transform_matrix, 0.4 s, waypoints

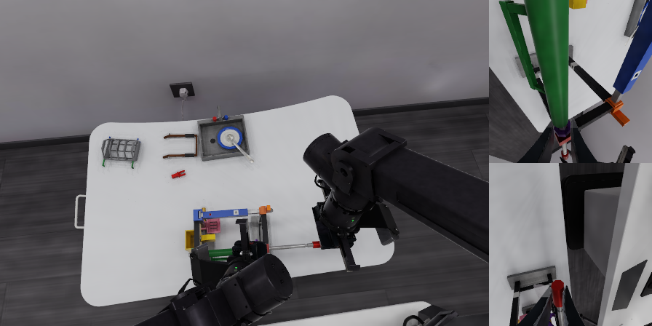R 195 -162 144, -32 14 -94, -94 4 33, 11. L 196 -43 143, 47 -34 -82, 86 -4 51, 15. Camera 135 -7 743, 37 -5 -93, -13 -99 0
right matrix: -0.085 -0.942 -0.324 0.195 -0.990 0.043 0.137 -0.162 -0.115 0.333 -0.936 0.144; gripper: 0.011
left matrix: 0.204 0.860 0.468 0.196 0.940 -0.038 -0.339 -0.043 -0.274 0.509 -0.816 0.143; gripper: 0.015

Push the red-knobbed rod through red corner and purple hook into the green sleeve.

right matrix: -0.089 -0.941 -0.328 0.194 -0.981 0.026 0.192 -0.148 -0.172 0.339 -0.925 0.146; gripper: 0.000
left matrix: 0.209 0.864 0.458 0.194 0.935 -0.040 -0.351 -0.047 -0.285 0.502 -0.817 0.143; gripper: 0.000
